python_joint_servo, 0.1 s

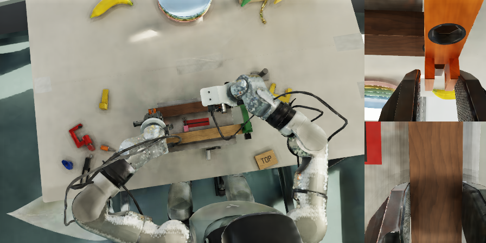R joints -89 -34 74 27 32 35 63, 338 -15 83, -2 42 -91, 100 5 1, 30. L joints -82 81 -77 -21 41 -22 -56, 315 173 119, 58 5 -81, -9 100 -1, 20. Camera 176 101 833, 16 -2 -99, -10 -99 0
right.servo_j([-1.560, -0.600, 1.292, 0.473, 0.554, 0.616, 1.105])
right.gripper.move(0.030)
left.servo_j([-1.432, 1.415, -1.342, -0.365, 0.714, -0.388, -0.974])
left.gripper.move(0.020)

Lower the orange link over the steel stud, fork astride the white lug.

right.gripper.move(0.000)
left.servo_j([-1.416, 1.411, -1.346, -0.370, 0.734, -0.372, -0.968])
left.gripper.move(0.000)
